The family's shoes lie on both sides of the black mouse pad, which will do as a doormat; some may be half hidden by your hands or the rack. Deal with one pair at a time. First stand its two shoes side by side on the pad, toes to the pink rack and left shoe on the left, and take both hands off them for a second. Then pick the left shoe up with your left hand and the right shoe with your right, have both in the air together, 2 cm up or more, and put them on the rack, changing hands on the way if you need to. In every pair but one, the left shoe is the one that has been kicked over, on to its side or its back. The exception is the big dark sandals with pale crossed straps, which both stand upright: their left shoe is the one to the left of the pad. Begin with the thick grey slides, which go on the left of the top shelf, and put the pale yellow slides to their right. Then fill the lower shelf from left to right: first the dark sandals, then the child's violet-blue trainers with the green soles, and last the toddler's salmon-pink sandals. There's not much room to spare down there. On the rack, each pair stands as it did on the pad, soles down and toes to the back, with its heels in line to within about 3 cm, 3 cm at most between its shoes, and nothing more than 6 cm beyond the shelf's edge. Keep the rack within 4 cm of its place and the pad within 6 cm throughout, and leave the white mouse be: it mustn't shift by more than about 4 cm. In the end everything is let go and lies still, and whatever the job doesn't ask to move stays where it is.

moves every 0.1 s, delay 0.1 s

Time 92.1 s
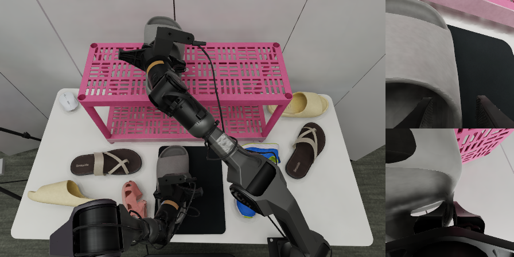C563 R469621374468534588410459483009 L494707310527556579591460497025

L500501499499500500483
L500501499499500500490
L500491499500500500490
L500481499500500500490
R500503501502498497491 L501469501500501499491
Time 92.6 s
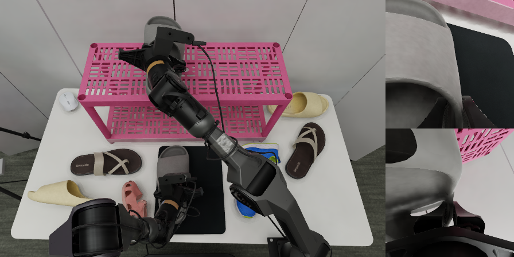C563 R469621374468534588410459483009 L494706310527557578591460497010

R500505501503497495491 L501460504
R500510500504496494491 L503458505501502498491
R500512500503496495491 L503460506502502498491
R500513500502497497491 L505468507501503497491
R501513501 L507475508501504496491
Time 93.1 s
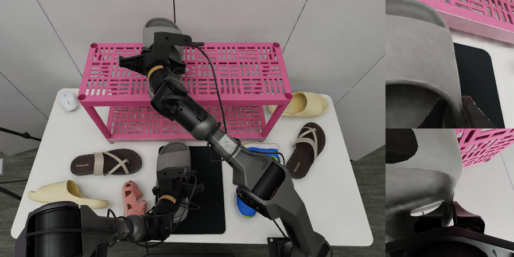C563 R468624373466533588409466477009 L495694310530558576590458496010

R503512502 L508480508500504495491
R504511502 L509480508501504495491
R504507502 L510478508501505495491
R504505502 L509477508502505495491
R504506503 L508476508502505495491
